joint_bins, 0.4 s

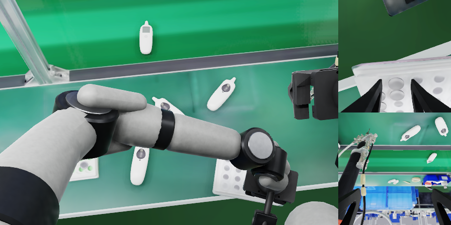R joints 47 76 108 -142 21 -68 -91, 278 -245 362, 56 2 -83, -2 100 0, 89. L joints -52 -12 -100 -83 -45 -10 -69, 205 -207 42, 4 0 -100, 37 93 1, 36. Camera 11 20 860, 45 -4 -89, -10 -100 0

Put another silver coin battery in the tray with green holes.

128 128 128 128 128 128 128 253 128 126 128 129 129 128 126 38
